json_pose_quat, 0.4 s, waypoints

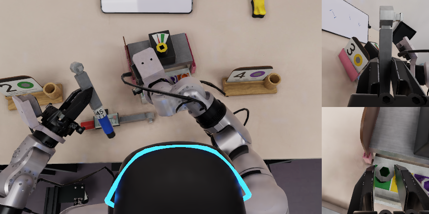R 329 43 73, 63 30 -71, 43 -90 0, 22. L 258 167 183, 81 -58 -2, -46 -67 58, 14. Camera 62 15 671, 30 -1 -95, -4 -100 0
{"right": {"position": [0.329, 0.043, 0.073], "rotation": [0.082, -0.902, -0.206, -0.370], "gripper": 0.022}, "left": {"position": [0.258, 0.167, 0.183], "rotation": [0.408, 0.714, 0.002, 0.569], "gripper": 0.014}}

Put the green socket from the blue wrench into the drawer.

{"right": {"position": [0.331, 0.043, 0.044], "rotation": [0.059, -0.926, -0.177, -0.329], "gripper": 0.000}, "left": {"position": [0.258, 0.167, 0.182], "gripper": 0.000}}
